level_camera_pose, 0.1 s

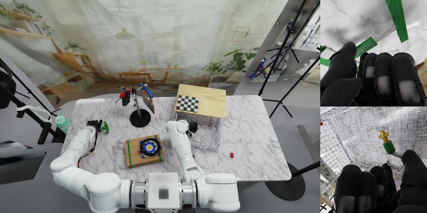R 186 1208 595, -7 100 7, -88 -3 -48, 31, tips -1 -122 194, 17 -153 191, 11 -119 114, 15 -111 103, 21 -115 96. L -492 1242 638, 16 99 4, -35 2 94, 18, tips -24 142 198, -17 157 198, -11 118 119, -7 115 105, 2 117 92. Camera 1290, -2 83 56, 100 3 0
R547802399493600507412497452031t500500500i500500500m500500500r500500500l500500500 L377811409516599504465502594018t500500500i500500500m500500500r500500500l500500500

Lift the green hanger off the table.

R546799398486598511416494446018 L383807409526597500468508594001
